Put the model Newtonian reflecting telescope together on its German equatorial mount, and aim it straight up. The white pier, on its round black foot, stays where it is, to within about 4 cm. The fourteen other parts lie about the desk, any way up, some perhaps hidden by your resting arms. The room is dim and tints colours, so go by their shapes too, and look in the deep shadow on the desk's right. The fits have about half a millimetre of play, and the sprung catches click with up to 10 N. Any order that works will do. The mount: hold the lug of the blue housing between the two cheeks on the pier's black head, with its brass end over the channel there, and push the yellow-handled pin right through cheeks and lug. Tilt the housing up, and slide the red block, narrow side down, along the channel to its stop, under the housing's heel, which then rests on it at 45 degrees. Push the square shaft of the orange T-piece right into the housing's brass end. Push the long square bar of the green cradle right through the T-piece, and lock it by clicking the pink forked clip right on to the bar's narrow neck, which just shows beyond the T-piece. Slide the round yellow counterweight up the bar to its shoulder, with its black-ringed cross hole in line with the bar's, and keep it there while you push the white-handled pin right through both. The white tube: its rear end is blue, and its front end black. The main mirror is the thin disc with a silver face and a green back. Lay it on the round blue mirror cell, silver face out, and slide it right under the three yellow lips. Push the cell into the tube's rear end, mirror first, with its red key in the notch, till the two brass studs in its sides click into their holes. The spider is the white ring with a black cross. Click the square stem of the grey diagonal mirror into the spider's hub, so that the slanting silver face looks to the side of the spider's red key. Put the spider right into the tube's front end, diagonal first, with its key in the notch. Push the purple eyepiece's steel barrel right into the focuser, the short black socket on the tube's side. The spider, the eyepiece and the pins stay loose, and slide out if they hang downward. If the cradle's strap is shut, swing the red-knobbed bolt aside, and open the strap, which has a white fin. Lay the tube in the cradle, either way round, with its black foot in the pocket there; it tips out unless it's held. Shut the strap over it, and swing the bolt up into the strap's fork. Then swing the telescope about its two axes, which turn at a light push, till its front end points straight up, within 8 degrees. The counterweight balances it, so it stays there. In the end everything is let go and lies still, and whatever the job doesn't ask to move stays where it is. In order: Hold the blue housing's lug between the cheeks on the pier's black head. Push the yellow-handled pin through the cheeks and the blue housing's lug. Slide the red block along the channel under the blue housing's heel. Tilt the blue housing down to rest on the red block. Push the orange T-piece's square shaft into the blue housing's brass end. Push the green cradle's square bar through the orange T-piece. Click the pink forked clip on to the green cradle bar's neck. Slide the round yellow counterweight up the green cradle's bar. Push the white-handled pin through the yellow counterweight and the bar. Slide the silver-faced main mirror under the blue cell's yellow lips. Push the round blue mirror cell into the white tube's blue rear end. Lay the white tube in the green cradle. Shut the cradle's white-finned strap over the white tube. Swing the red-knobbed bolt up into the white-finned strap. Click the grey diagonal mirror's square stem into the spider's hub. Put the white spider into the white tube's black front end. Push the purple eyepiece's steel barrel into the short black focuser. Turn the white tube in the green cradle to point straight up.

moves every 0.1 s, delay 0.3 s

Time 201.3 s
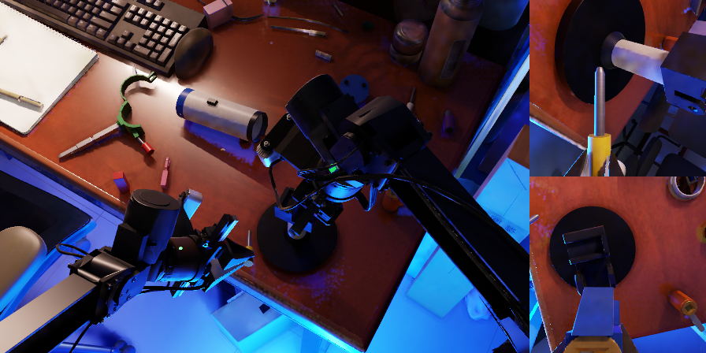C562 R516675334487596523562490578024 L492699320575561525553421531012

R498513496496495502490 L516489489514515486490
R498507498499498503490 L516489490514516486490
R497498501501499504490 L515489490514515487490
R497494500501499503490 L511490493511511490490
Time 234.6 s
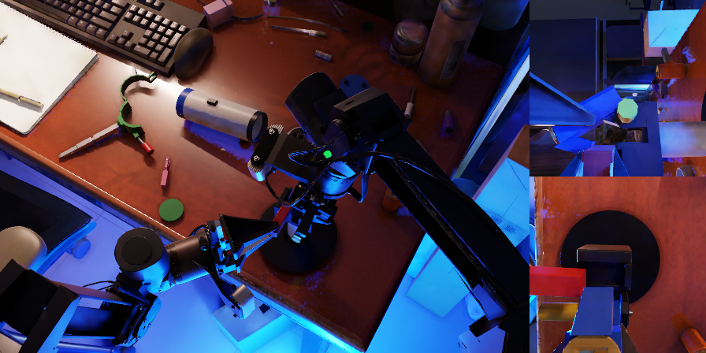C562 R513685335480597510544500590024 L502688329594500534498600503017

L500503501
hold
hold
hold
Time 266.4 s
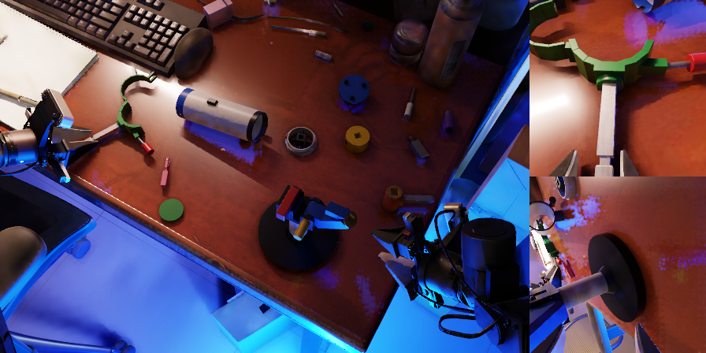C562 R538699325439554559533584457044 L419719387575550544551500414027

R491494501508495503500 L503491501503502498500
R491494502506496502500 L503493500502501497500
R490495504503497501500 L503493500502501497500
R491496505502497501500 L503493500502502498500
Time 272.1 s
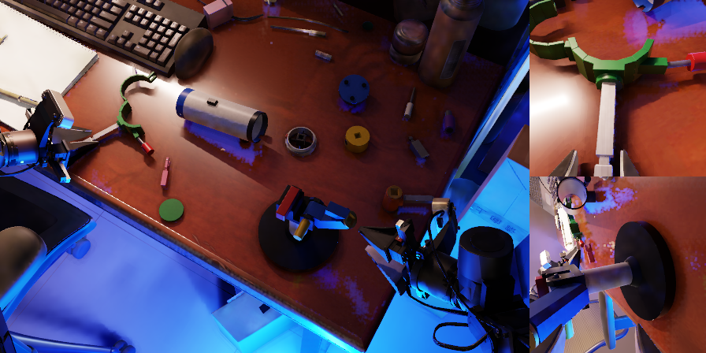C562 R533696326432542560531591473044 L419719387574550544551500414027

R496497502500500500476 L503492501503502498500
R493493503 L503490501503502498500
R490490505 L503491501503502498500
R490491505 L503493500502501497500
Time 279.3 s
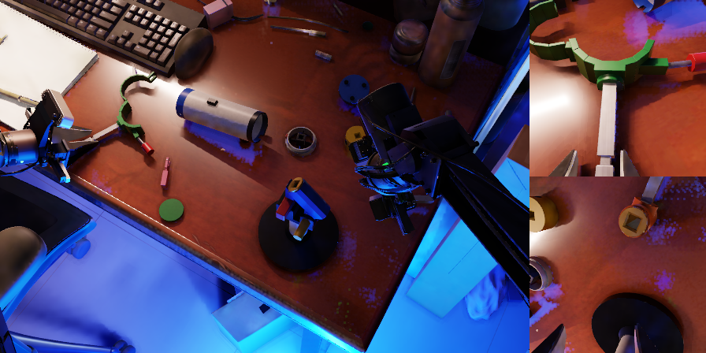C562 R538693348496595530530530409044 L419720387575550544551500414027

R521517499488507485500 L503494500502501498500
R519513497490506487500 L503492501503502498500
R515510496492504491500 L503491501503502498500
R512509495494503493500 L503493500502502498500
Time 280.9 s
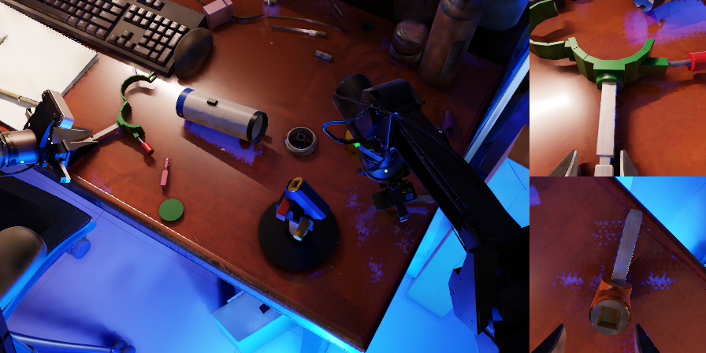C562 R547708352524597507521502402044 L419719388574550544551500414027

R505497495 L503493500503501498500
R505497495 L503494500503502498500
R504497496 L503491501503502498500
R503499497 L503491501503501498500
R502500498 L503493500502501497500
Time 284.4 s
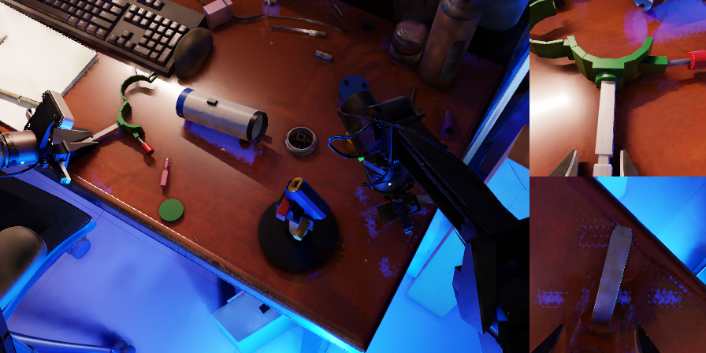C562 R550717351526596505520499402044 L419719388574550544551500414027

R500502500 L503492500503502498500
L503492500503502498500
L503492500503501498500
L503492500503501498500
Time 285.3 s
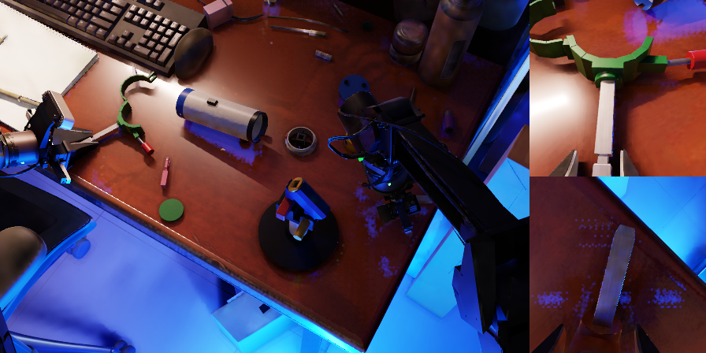C562 R550717351526596505521499402044 L419719388574550544551500414027

R500500499500500500473 L503492500503502498500
R500500499499500500473 L503492500503502498500
R500500499499500500473 L503492500503502498500
L503492500502501498500
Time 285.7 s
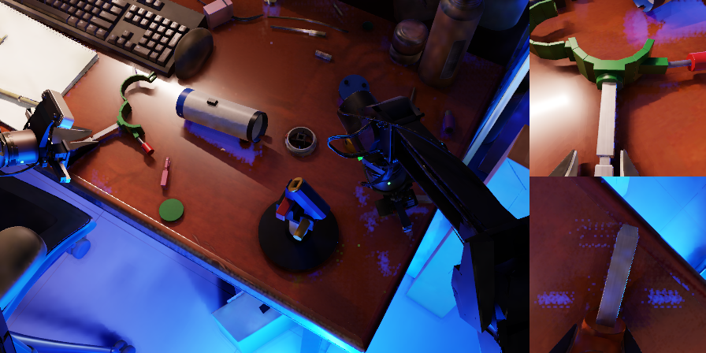C562 R550717351526596505521499402027 L419719387574550544551500414027

L503492500502501498500
L503492500503502498500
L503492501503502498500
L503492500503501498500
L503492500503501498500
L503492501503502498500
L502490502503502498500
L503491501503502498500
L503494499502501497500
L503494499502501497500
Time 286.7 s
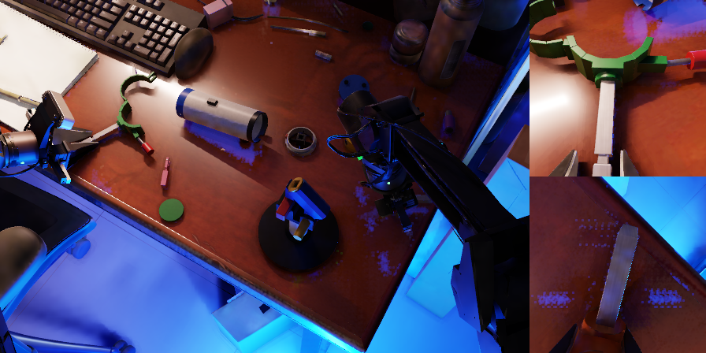C562 R550717351526596505521499402027 L419719388574550545551501414027

L503493500502502498500
L503492501503502498500
L503493500503501498500
L503494500502501497500
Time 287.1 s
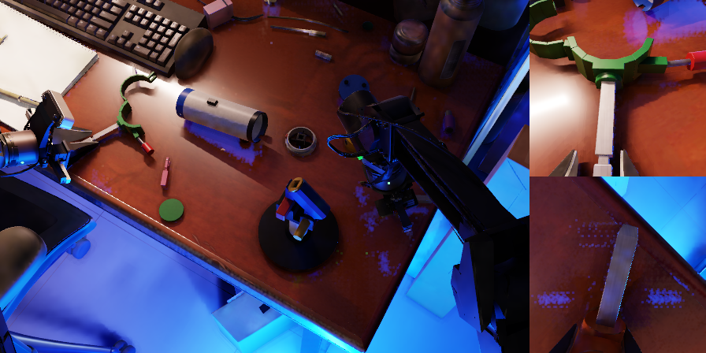C562 R550717351526597505521499402027 L419719387575550544551500414027

L503492501503502498500
L503491501503502498500
L503493500502502498500
L503493500502501497500
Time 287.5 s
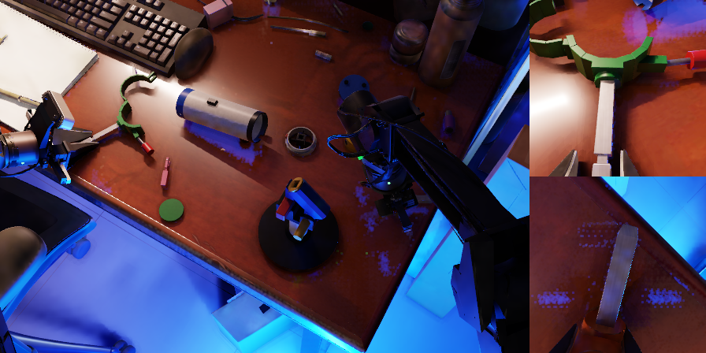C562 R550717351526597505521499402027 L419720387574550544551500414027

L503493500502501498500
L503494500503502498500
L503493500503502498500
L503493500502501498500
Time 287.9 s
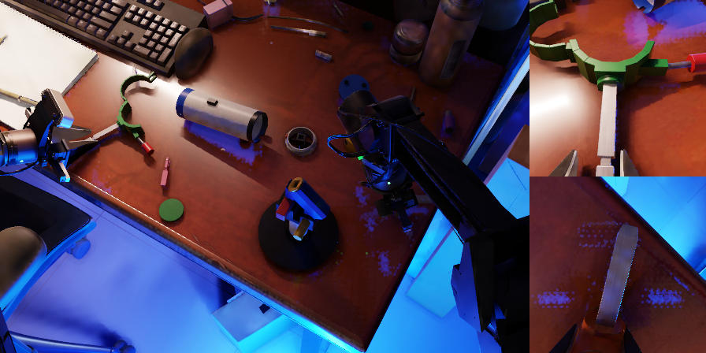C562 R550717351526597505521499402027 L419719388574550544551500414027

R500495500 L503493500502501497500
R500489500 L503493500503502498500
R499472496502501501490 L503492501503502498500
R497459492503503502490 L503492500503501498500
R489457481507507507490 L503493500502501498500
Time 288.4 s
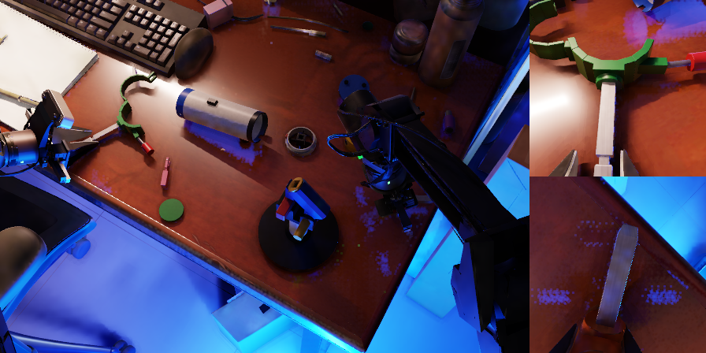C562 R550716351525597504521499402027 L419719387574550544551500414027

R484465472510511510490 L503492500503502498500
R480474470510512513490 L503491501503502498500
R480478475510513513490 L503491501503501498500
R486485484508510510490 L503492500502501498500
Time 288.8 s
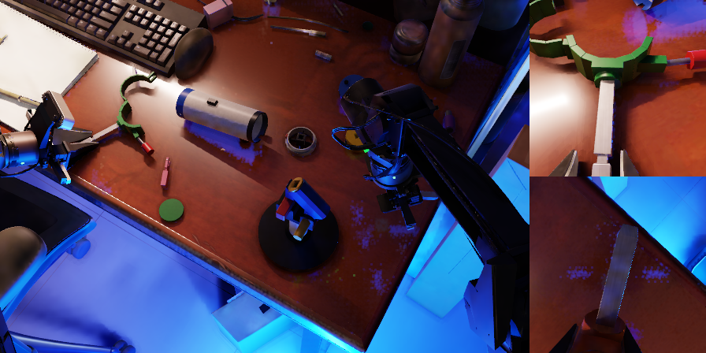C562 R547702343519598508515505401027 L419720387574550544551500414027

R485485483507509511490 L503492500503502498500
R483483479507510513490 L503491501503502498500
R484483482506508511490 L503491501502501498500
R481482482506509513490 L503492500502501497500
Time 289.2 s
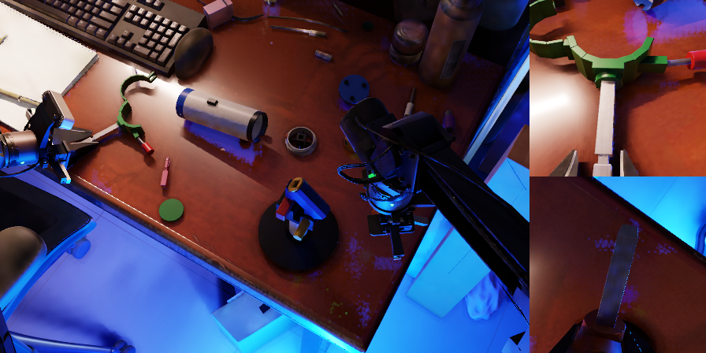C562 R541696334507599515501515401027 L419720387574550544551500414027

R477480478506510516490 L503493500502502498500
R467472478506510519490 L503492500503502498500
R462469482505510520490 L503493500503501498500
R455468492503508520490 L503494500503501498500
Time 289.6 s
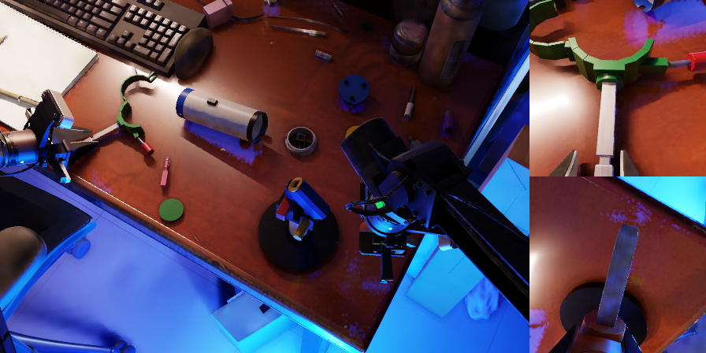C562 R534689325493597521489521403027 L419719387574550544551500414027

R451466501502506520490 L503491501503502498500
R456471512502504515490 L503490501503502498500
R463477517501502510490 L503491501503502498500
R468481519501501508490 L503493500502501497500
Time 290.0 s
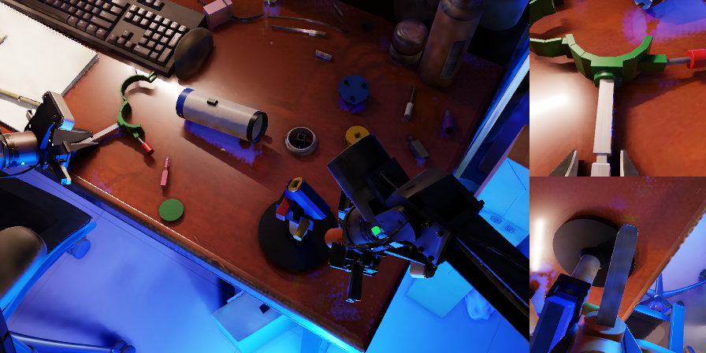C562 R518678321473592527475521405027 L419720387574550544551500414027

R469482519500501507490 L503492500502501497500
R469482520501501507490 L503493500503502498500
R470483520501500506490 L503492500503502498500
R474485522501500506490 L503492500502502498500
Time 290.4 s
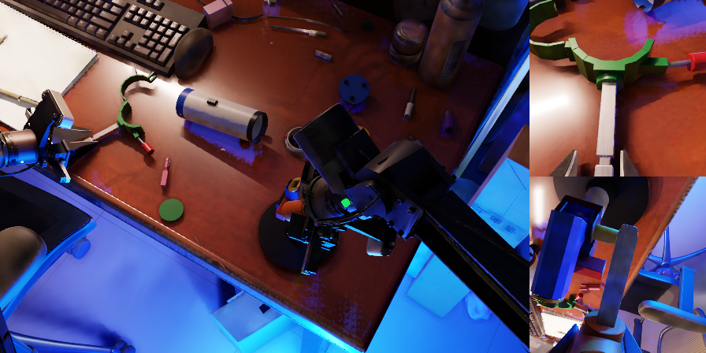C562 R505670329464589529472519406027 L419719388574550544551500414027

R479488522500500505490 L503492500502501498500
R484491519500501504490 L503493500503501498500
R488493516500501504490 L503494500503501498500
R492494508 L503491501503502498500
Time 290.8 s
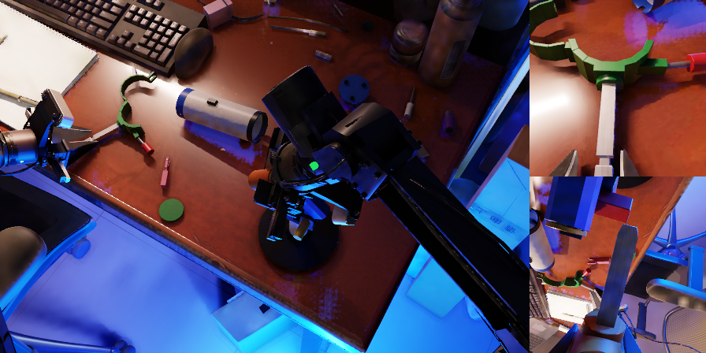C562 R496666336459586529471519406027 L419719387575550544551500414027

R498498508 L502490501503502498500
R501499510 L503491501503502498500
R501499512 L503493500502501498500
R501499510 L503493500502501498500
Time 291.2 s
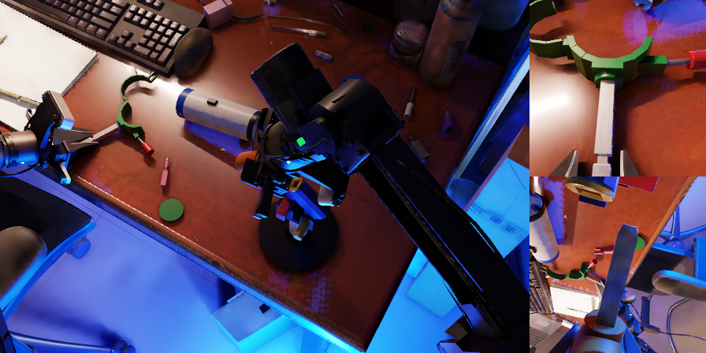C562 R493665341457586529471517406027 L419720387574550544551500414027

R500498508 L503493500503502498500
R498497506 L503493501503502498500
R499498507 L503492501503501498500
R500499507 L503493500503501498500
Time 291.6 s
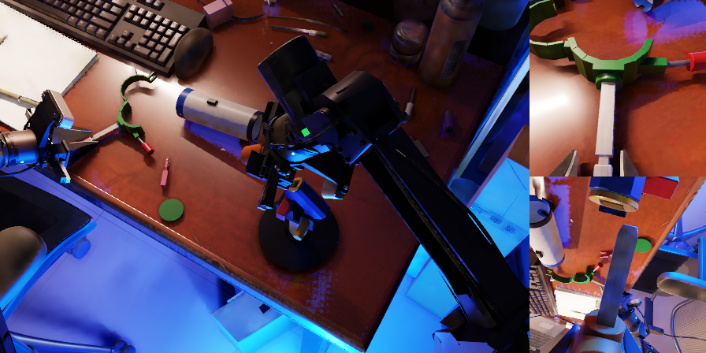C562 R495666345458586529469516406027 L419719387575550544551500414027

R500498507 L503493500502502498500
R499497505 L503491501503502498500
R498496502 L503491501503501498500
R497496501 L503494500502501497500
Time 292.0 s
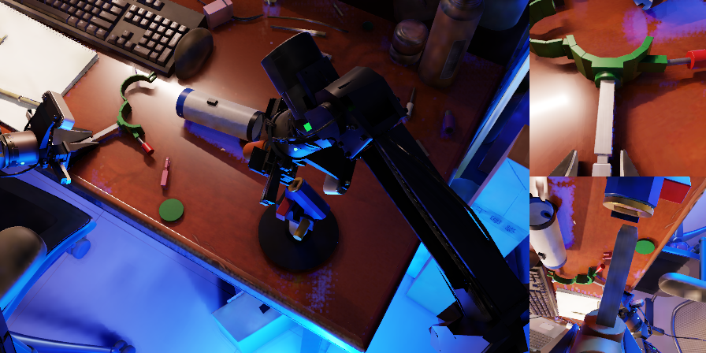C562 R496667347458586529469516406027 L419720387574550544551500414027

R497495502 L503492500503502498500
R497495502 L503491501503502498500
R497495502 L503492501503502498500
R497495502 L503492500503501498500
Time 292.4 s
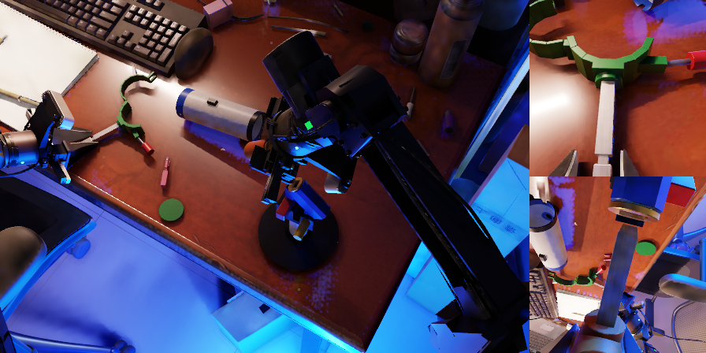C562 R496667347458586528470516406027 L419720387574550544551500414027

R497495502 L503493500502501497500
R497495502 L503492500502502498500
R497495502 L503491501503502498500
R497496502 L503493500502501498500
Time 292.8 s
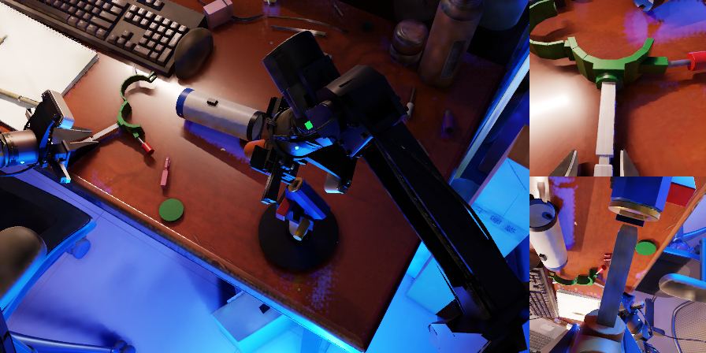C562 R496667347458586529470516406027 L419720387574550544551500414027

R497496502 L503494500502501498500
R497496502 L503493500503502498500
R497496501 L503492501503502498500
R497496501 L503492501503501498500
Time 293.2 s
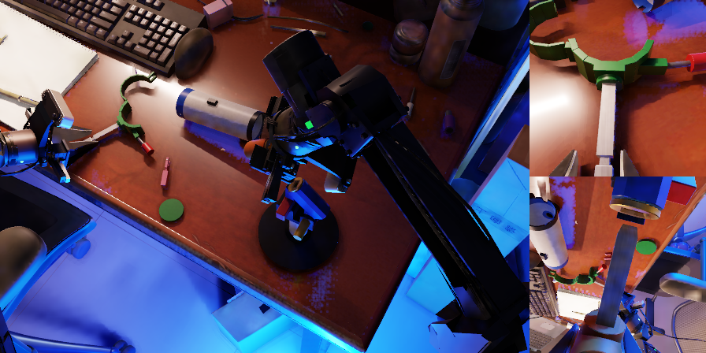C562 R496667347457586529470516406027 L419719387575550544551500414027

R497496502 L503493500503501498500
R497496502 L503493500503502498500
R497496502 L503491501503502498500
R497496502 L503491501503502498500
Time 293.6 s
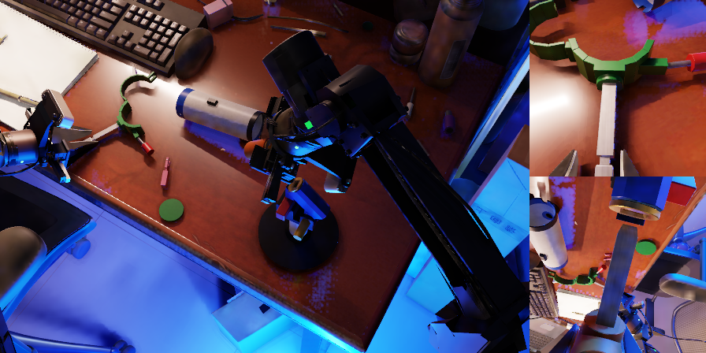C562 R496667347458586529470516406027 L419720387574550544551500414027

R497495502 L503492500502501497500
R497495502 L503492500502501497500
R498497501503501501490 L503492500503502498500
R500499501504502500490 L503492500503502498500
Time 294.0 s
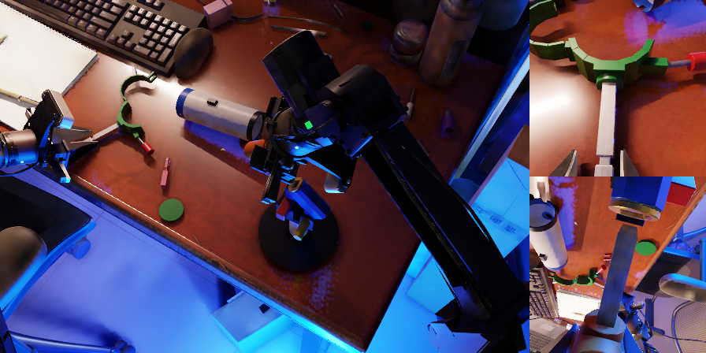C562 R496667347458586529470516406027 L419719387574550544551500414027

R500496502505502501490 L503493500503502498500
R500495502504502502490 L503492500503501498500
R499495503503501502490 L503492500502501498500
R499496502503501502490 L503492501503502498500
R500497502503501502490 L503491501503502498500
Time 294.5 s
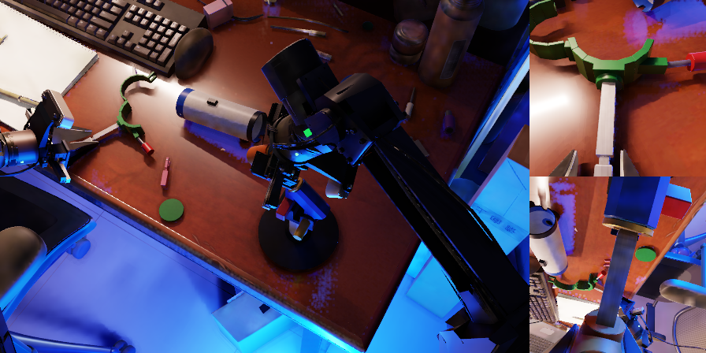C562 R497669346460587530469518407027 L419720387574550544551500414027

R500497502503501502490 L503491501503502498500
R499497502 L503492500502501497500
R499497503 L503493500502501498500
R499497503 L503493500503502498500
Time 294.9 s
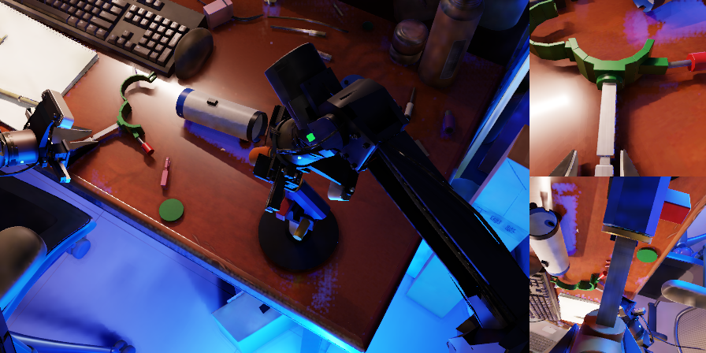C562 R497669346459586531469519407027 L419719388574550544551500414027

R498496503 L503492500503502498500
R498496503 L503492500502501498500
R498496503 L503492501502501498500
R498496503 L503492501503502498500
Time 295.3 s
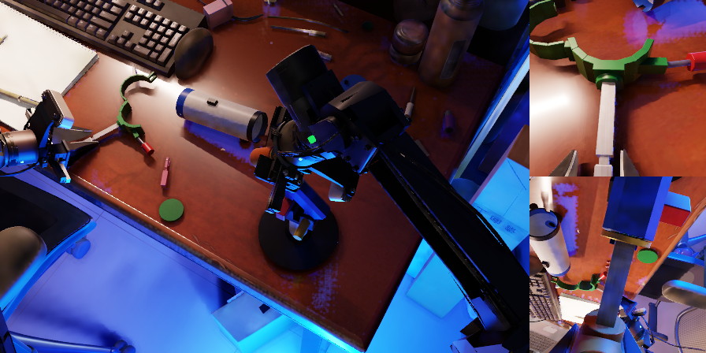C562 R498669346460586531468519407027 L419719388574550544551500414027

R498496502 L503492500503502498500
R498496502 L503493500502502498500
R498495503 L503493500502501497500
R498494503 L503494500502501498500
R498495503 L503494500503501498500
R498494503 L503493500503502498500
R497494503 L503492501503502498500
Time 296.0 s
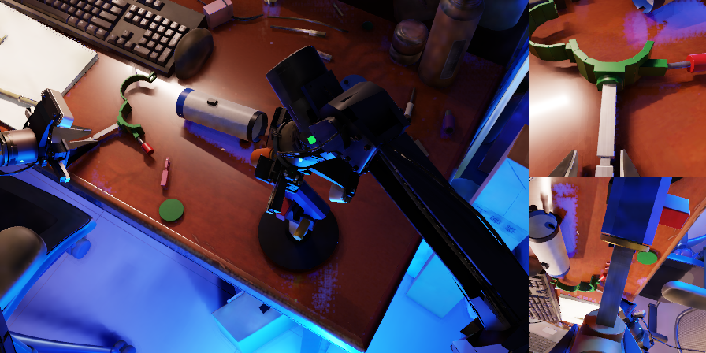C562 R498670346460586531469519407027 L419719387575550544551500414027

R498495503 L503491501503502498500
R498495503 L503493500502501498500
R497495503 L503493500502501497500
R497494503 L503493500502501498500
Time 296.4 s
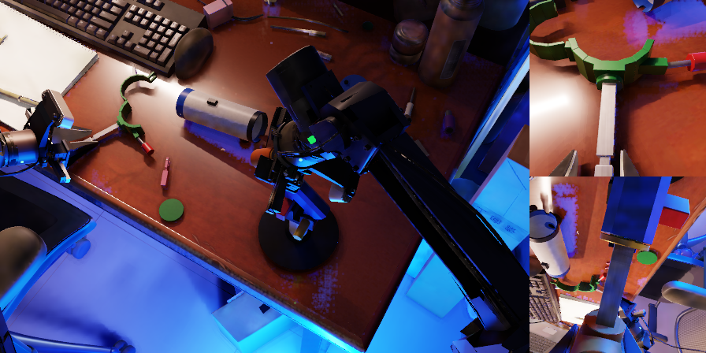C562 R498670346460586531469519407027 L419719388574550544551500414027

R497494503 L503492501503502498500
R497494503 L503493500503502498500
R500497502 L503492500503502498500
R502500501 L503493500502501497500
R504502500 L503493500502501497500
R504502500 L503493500503502498500
R503502500 L503493500503502498500
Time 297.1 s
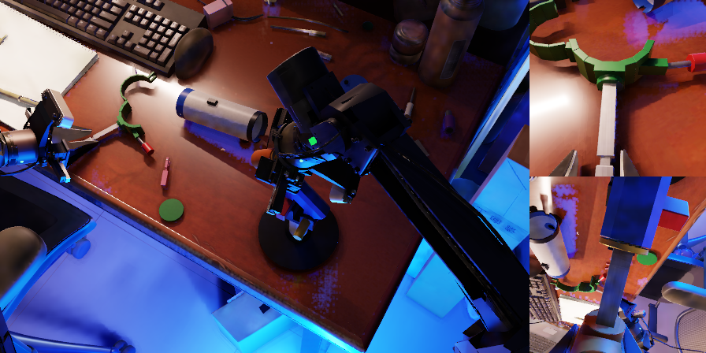C562 R499671345460586531468519407027 L419719388574550544551500414027

R503502500 L503493500503502498500
R503503500 L503493500502501498500
R503503500 L503493500502501498500
R503503500502500502490 L503493500503502498500
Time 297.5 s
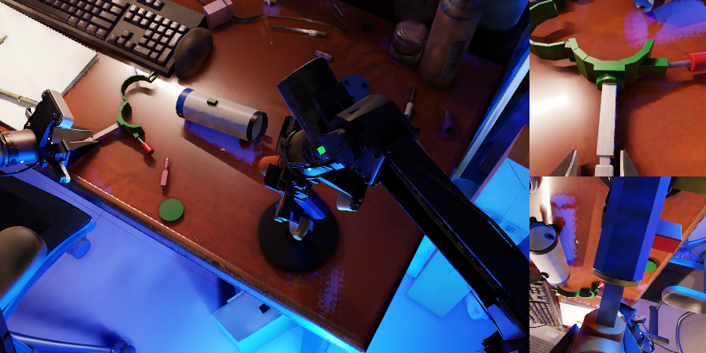C562 R501674344460586532467519407027 L419719388574550544551500414027

R503502500 L503492501503502498500
R501501501 L503492501503501498500
R500499501 L503493500502501498500
R500499501 L503493500502502498500
